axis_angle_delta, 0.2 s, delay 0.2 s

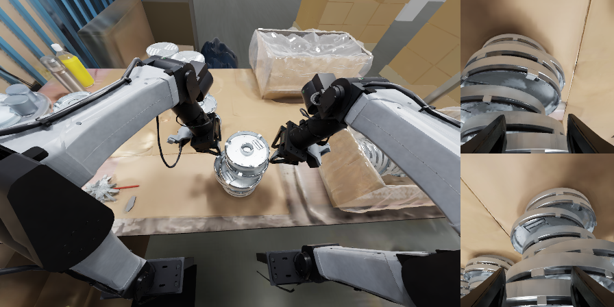R 292 -159 167, 14 38 -91, -95 32 -2, 54. L 327 16 164, -2 -40 -92, 100 -6 1, 52. Camera 52 2 548, 54 -5 -84, -6 -100 3

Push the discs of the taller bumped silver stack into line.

right position: -1.4 0.9 -2.7; rotation: 0.69 0.20 0.70 4.4; gripper: 9.8
left position: -0.6 1.2 -2.2; rotation: -0.93 0.31 -0.19 3.0; gripper: 9.8
